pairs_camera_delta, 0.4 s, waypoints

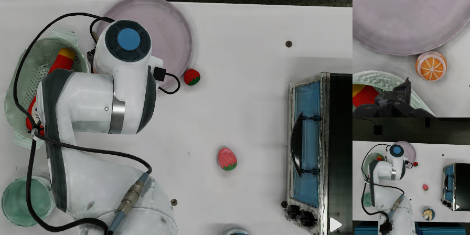R -170 -75 952, -23 11 97, 55 83 4, 70. Camera 1061, 2 -4 -100

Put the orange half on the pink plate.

position x=+7 y=+2 z=+11 rotation rx=-0.4 ry=-2.7 rz=+5.3 grip=-1
